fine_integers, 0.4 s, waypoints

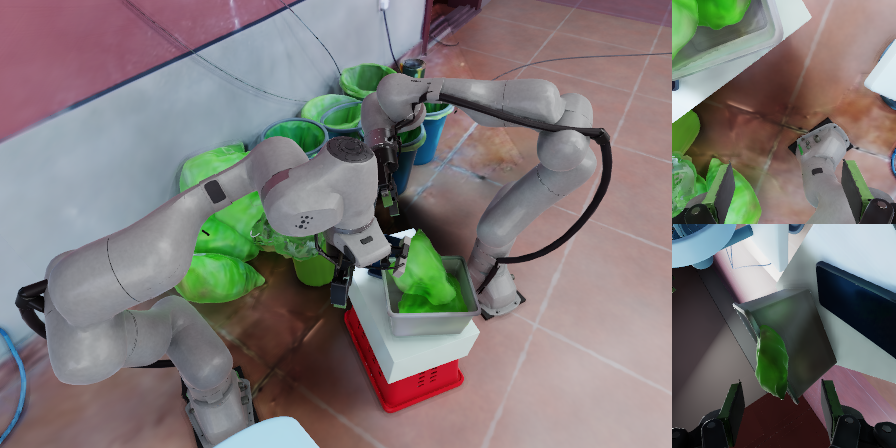R 58 -92 474, -87 32 -38, 19 -48 -85, 66. L -144 142 530, 0 0 -100, -78 63 0, 88. Camera -581 374 1236, 62 -30 -72, -44 -90 0
5778,-9228,47407,-19382,-8365,10268,6557,-14400,14174,52986,13486,-28359,-17,8760

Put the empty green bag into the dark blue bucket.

-1162,-10103,46944,-13188,-10534,11452,6588,-14368,14164,53070,13534,-28385,38,8760
